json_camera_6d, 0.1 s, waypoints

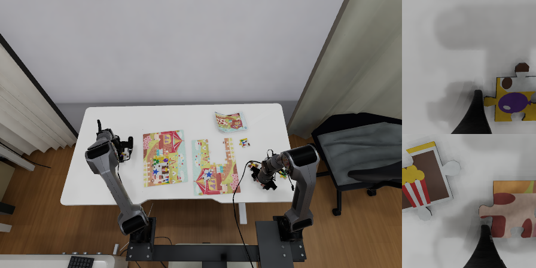R 300 245 1155, 2 51 86, 69 62 -38, 50. L -431 118 1247, 2 50 87, 13 86 -49, 56. Camera 1144, -2 -50 -87
{"right": {"position": [0.300, 0.245, 1.155], "rotation": [0.728, -0.598, 0.336, 0.686, 0.621, -0.380], "gripper": 0.050}, "left": {"position": [-0.431, 0.118, 1.247], "rotation": [0.992, -0.118, 0.046, 0.125, 0.861, -0.493], "gripper": 0.056}}

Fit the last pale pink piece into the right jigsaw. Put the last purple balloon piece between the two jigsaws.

{"right": {"position": [0.300, 0.247, 1.156], "rotation": [0.734, -0.589, 0.339, 0.679, 0.618, -0.395], "gripper": 0.043}, "left": {"position": [-0.431, 0.121, 1.247], "rotation": [0.992, -0.120, 0.050, 0.129, 0.861, -0.492], "gripper": 0.050}}
